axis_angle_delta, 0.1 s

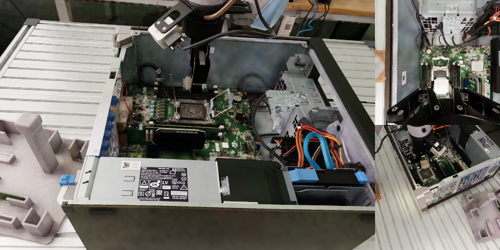R 333 -49 112, 0 0 -100, 100 1 0, 44. Camera 810 -105 492, -67 7 -73, 2 100 8

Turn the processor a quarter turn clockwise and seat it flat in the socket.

position: -0.1 0.1 -1.1; rotation: 0.26 0.65 -0.71 0.1; gripper: 0.4
